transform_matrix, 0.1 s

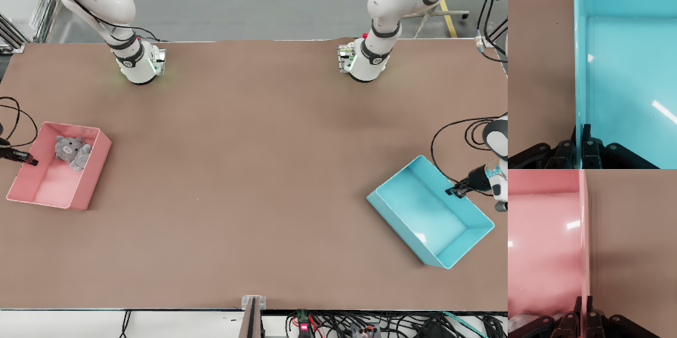R 485 -857 73, 1 9 -100, -14 -99 -9, 4. L 607 717 75, 4 -5 -100, 58 -81 6, 4. Camera 826 24 936, -34 -2 -94, 0 100 -2
right matrix: 0.989 -0.145 0.009 0.485 -0.145 -0.985 0.091 -0.857 -0.005 -0.092 -0.996 0.073; gripper: 0.004
left matrix: 0.813 0.581 0.035 0.607 0.582 -0.811 -0.053 0.717 -0.002 0.063 -0.998 0.075; gripper: 0.004

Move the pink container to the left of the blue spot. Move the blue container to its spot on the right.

right matrix: 0.989 -0.146 0.008 0.482 -0.147 -0.985 0.093 -0.855 -0.005 -0.093 -0.996 0.076; gripper: 0.000
left matrix: 0.816 0.577 0.034 0.604 0.578 -0.814 -0.053 0.717 -0.003 0.063 -0.998 0.078; gripper: 0.000
